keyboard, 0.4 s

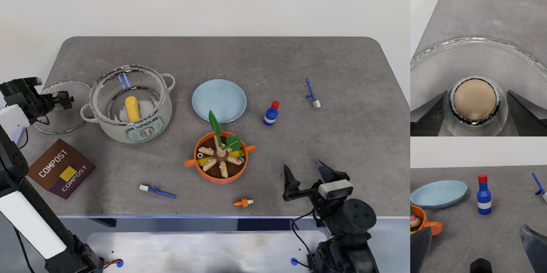R 256 609 240, -25 21 95, 97 12 23, 88. L -518 688 524, -8 65 76, 99 -2 13, 61. Camera 739, 0 88 47, 100 0 0

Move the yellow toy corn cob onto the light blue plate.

L> d3 r16 s13 z2
